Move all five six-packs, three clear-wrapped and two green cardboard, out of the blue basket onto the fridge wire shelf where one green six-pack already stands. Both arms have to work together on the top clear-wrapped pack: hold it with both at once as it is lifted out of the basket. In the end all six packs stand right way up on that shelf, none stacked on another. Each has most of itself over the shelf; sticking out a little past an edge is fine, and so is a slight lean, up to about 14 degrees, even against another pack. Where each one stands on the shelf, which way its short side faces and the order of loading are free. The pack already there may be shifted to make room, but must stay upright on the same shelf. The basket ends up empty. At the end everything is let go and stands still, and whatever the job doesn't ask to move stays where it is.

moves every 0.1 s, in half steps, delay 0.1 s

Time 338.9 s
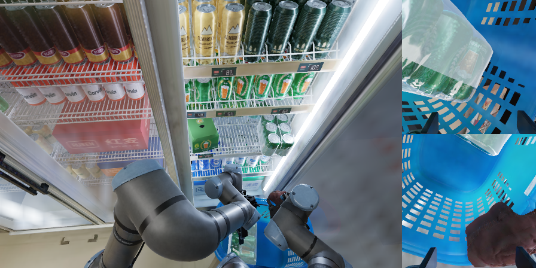C553 R595724313524597510468498595087 L540751294505568427537431438087

R501468487 L497530474506488517500
R501472487503502497500 L497534475506488517500
R503480490 L497538482505490513500
R502486493 L500544487503494509500
R500494496 L499536492502496506500
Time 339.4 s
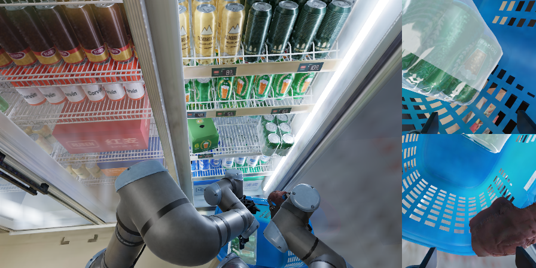C553 R596719311527596511469498595087 L539755290504571429547436439087

L500538496
L501538497
L501542497
L502546499
L506538498
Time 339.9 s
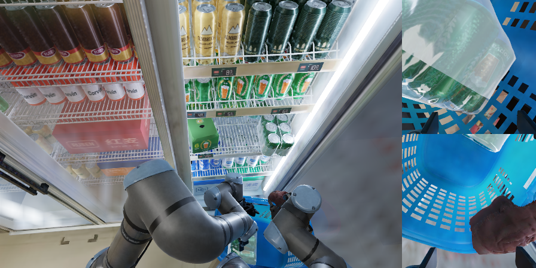C553 R596718311527596511469497595087 L539761289504571430549438439087

L508530499
L512518498
L516508498
L520498497
L523490498
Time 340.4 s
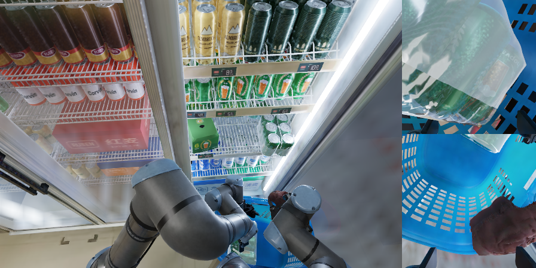C553 R596718310526596511469497595087 L540765289504571430549438439087

L525484497
L526480497
L526476497
L529474498
L531474497499500496500
